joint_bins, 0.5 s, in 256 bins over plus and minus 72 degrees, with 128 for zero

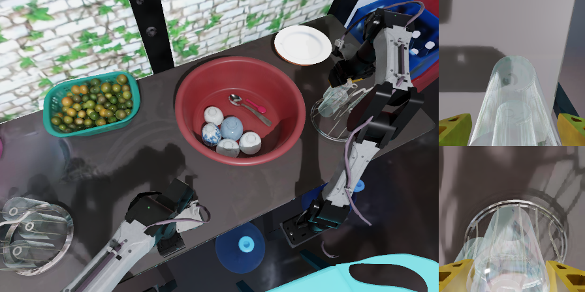R joints -40 129 131 -87 -2 -32, 351 -596 153, 10 -2 -99, -13 -99 1, 55. L joints -54 89 62 -66 -1 36, 151 110 86, -1 6 -100, -100 -1 0, 67. Camera 41 4 808, 37 -17 -91, -41 -91 0

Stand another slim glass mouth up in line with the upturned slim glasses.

126 117 140 119 127 126 118 128 123 146 109 128 128 186
